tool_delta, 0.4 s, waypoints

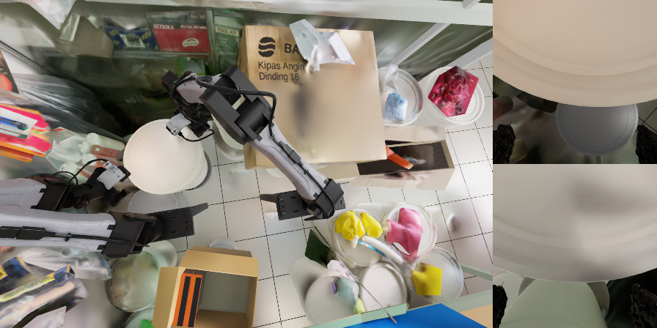R -166 729 268, -17 97 -18, -71 1 70, 84. L -414 719 42, 19 94 27, 72 5 -69, 83. Camera 564, 7 98 16, 100 -7 0

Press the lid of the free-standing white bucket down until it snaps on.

R504500483500503499501 L515514490494504499501
